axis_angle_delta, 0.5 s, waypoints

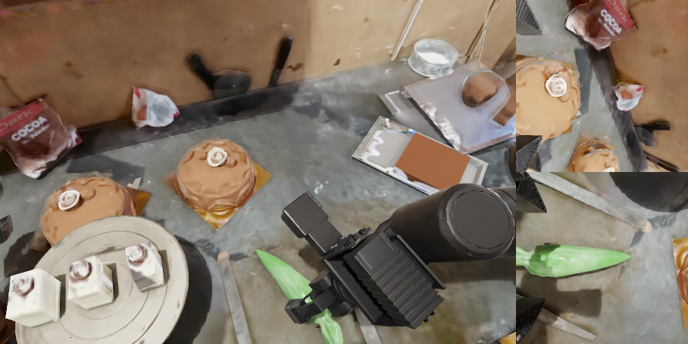R 284 -95 142, 22 12 -97, 50 -86 0, 95. L 477 447 218, 75 -31 -58, -37 -93 1, 108. Camera 148 30 709, 57 -9 -82, -16 -99 0

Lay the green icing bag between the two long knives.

done
